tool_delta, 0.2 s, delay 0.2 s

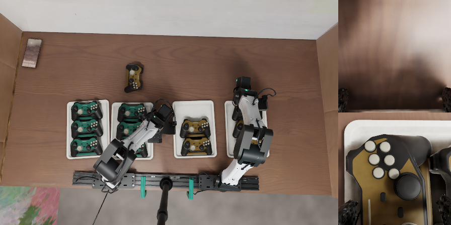R 413 1100 202, 50 86 -9, 1 -11 -99, 76. L -52 1133 107, 0 100 -1, 0 -1 -100, 92. Camera 1147, 1 99 17, 100 -1 0

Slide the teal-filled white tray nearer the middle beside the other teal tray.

R505494434505496497502 L439498497503493502501
